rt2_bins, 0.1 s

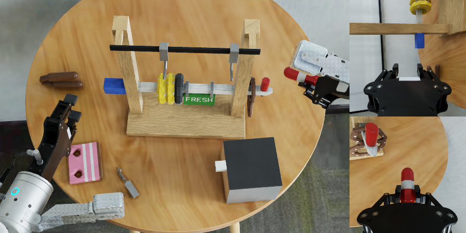R 624 -213 87, 55 40 -73, 83 -38 42, 22. L 528 198 140, 95 -25 -17, -16 4 -99, 36. Camera 150 3 877, 45 3 -89, 2 -100 -2

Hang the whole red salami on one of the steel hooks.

0 119 131 138 108 116 158 217 128 128 128 128 128 128 118
